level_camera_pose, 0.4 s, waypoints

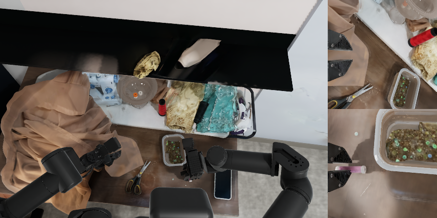R 151 1242 290, 0 100 0, 99 0 16, 13. L -179 1104 372, 35 80 48, 57 23 -79, 19. Camera 1281, 2 89 46, 100 -2 0
R538810322500600500599500516013 L455776343535580548557523421019

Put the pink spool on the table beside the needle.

R538814322500600500599500516007 L455776343535580548557523421018
